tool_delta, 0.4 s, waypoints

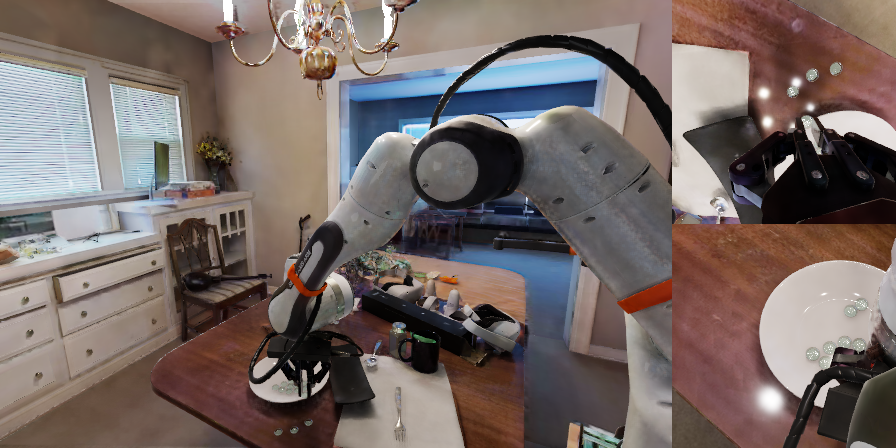R -75 559 697, 0 100 -1, -99 0 12, 18. Camera 621, 0 20 98, 100 0 0

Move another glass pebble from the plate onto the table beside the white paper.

R565457533500499502482
